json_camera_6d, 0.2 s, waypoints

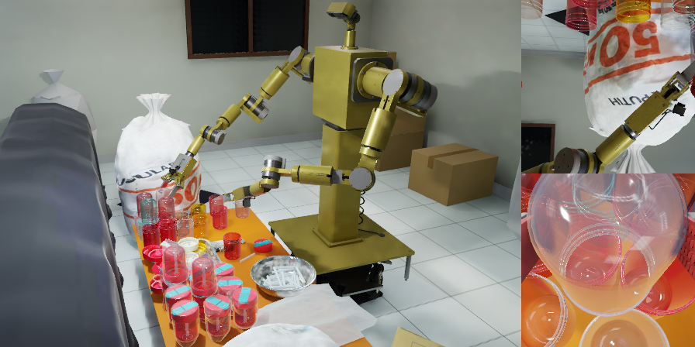R -431 91 2090, -48 84 -25, -73 -23 64, 68. L -104 97 1871, -39 18 90, -90 15 -42, 81. Camera 997, 0 -94 -34
{"right": {"position": [-0.431, 0.091, 2.090], "rotation": [-0.478, -0.491, -0.728, -0.732, -0.235, 0.639], "gripper": 0.068}, "left": {"position": [-0.104, 0.097, 1.871], "rotation": [0.212, 0.972, -0.101, -0.896, 0.152, -0.418], "gripper": 0.081}}

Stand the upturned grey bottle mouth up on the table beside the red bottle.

{"right": {"position": [-0.421, 0.083, 2.092], "rotation": [-0.478, -0.489, -0.729, -0.731, -0.238, 0.639], "gripper": 0.062}, "left": {"position": [-0.104, 0.097, 1.871], "rotation": [0.211, 0.972, -0.101, -0.896, 0.151, -0.418], "gripper": 0.083}}
